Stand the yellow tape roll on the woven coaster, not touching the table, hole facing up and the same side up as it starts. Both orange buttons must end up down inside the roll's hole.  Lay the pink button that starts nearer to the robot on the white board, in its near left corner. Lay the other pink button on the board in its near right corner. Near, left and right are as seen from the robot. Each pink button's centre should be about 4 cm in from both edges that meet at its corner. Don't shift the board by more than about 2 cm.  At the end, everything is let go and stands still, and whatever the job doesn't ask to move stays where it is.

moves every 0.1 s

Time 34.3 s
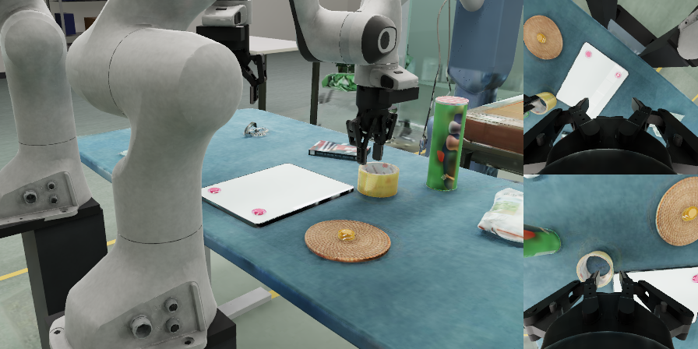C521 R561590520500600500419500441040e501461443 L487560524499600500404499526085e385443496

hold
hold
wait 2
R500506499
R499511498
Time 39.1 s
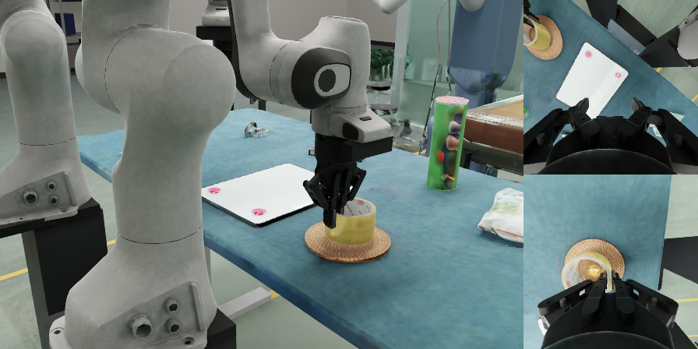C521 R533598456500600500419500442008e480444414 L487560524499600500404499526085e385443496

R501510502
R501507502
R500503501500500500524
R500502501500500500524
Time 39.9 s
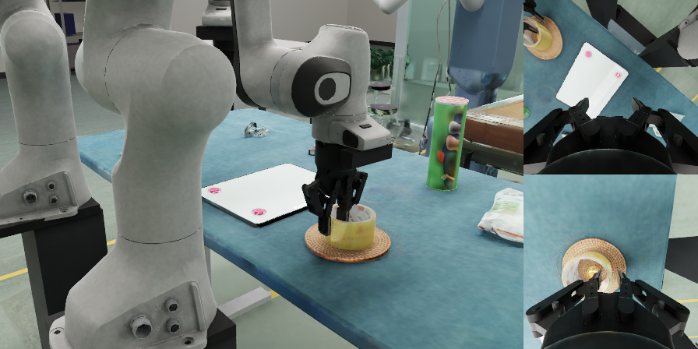C521 R533600457500600500419500441032e483445416 L487560524499600500404499526085e385443496

hold
hold
R500492501
R500485501
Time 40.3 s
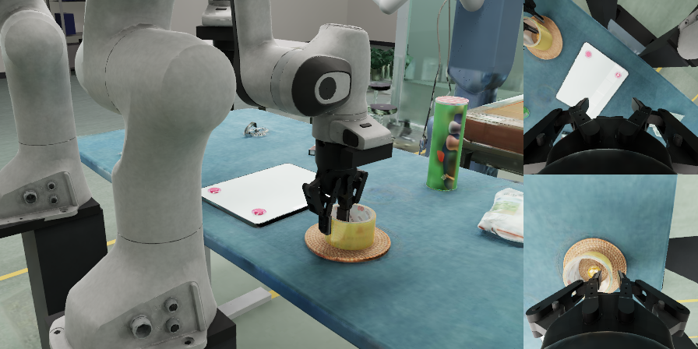C521 R534599457500600500419500442032e482444415 L487560524499600500404499526085e385443496

R499472500
R499466498
R499457500
R500451502
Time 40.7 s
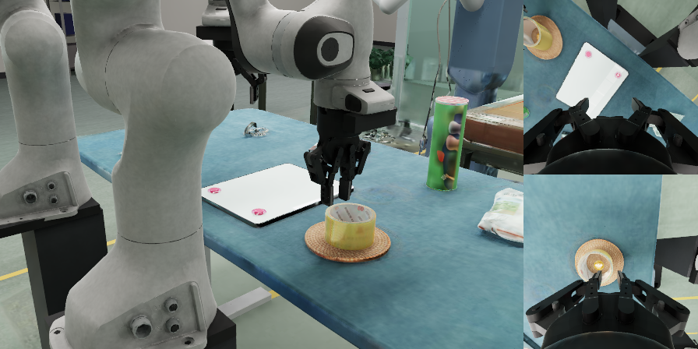C521 R534583458500600500419501442032e469442404 L487560524499600500404499526085e385443496

R503454512500500500540
R505461521500500501540
R505474524499500501540
R505479521499500501540
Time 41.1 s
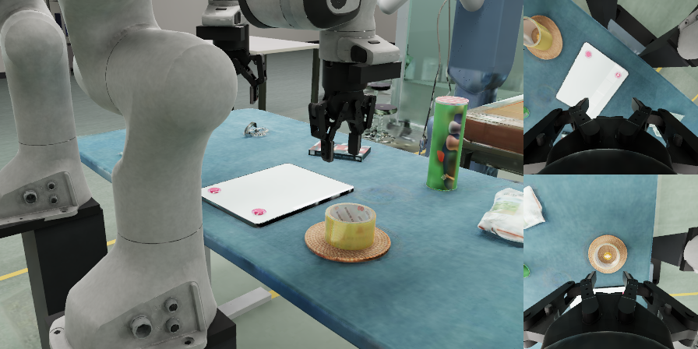C521 R536568466501600500419501441058e461443398 L487560524499600500404499526085e385443496

R503487513500500501532
R502492508500500501522
R501497502500500500513
hold
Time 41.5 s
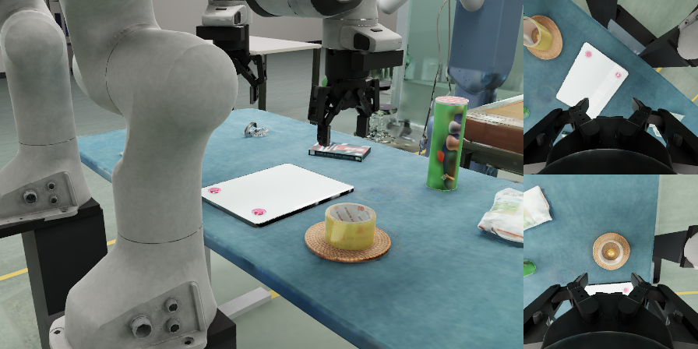C521 R537565469500600500419500441085e462443399 L487560524499600500404499526085e385443496

hold
hold
hold
hold
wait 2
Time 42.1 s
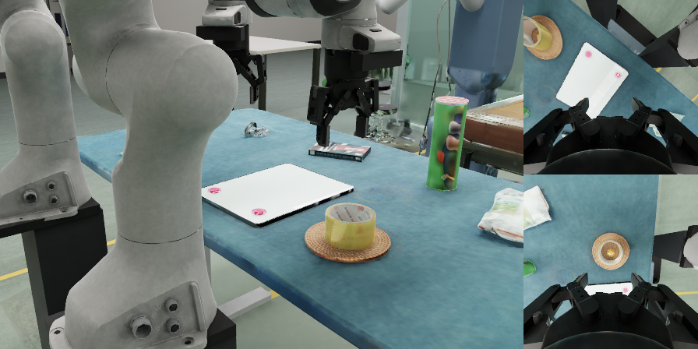C521 R537565469500600500419500441085e462443399 L487560524499600500404499526085e385443496

hold
hold
hold
hold
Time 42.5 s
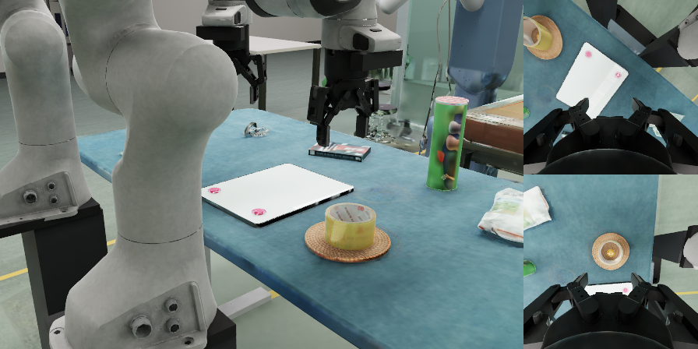C521 R537565469500600500419500441085e462443399 L487560524499600500404499526085e385443496

hold
hold
hold
hold
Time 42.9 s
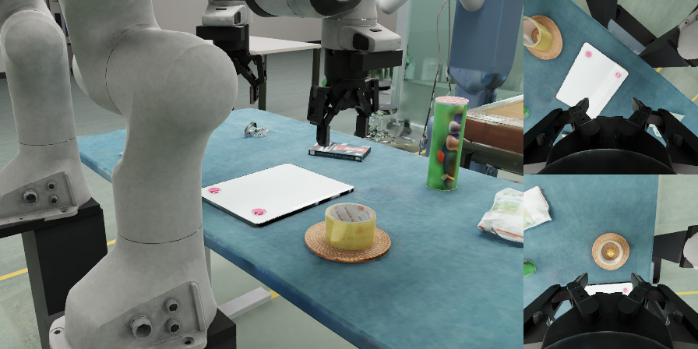C521 R537565469500600500419500441085e462443399 L487560524499600500404499526085e385443496

done
